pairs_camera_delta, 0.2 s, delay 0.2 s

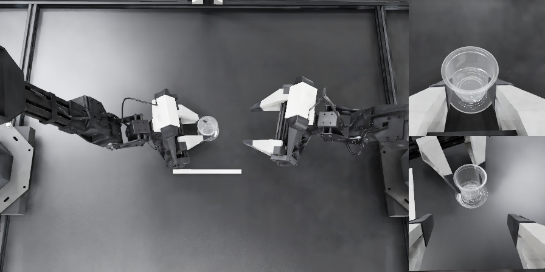R 98 -18 755, -84 -4 54, 21 -94 27, 65. L -4 -13 826, 87 -5 49, 21 94 -27, 31. Camera 812, 0 -28 -96

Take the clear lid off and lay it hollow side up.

R: position x=+4 y=+2 z=+3 rotation rx=-0.1 ry=+0.7 rz=-0.2 grip=+1 | L: position x=+1 y=+0 z=+0 rotation rx=+0.0 ry=+0.1 rz=+0.0 grip=-3
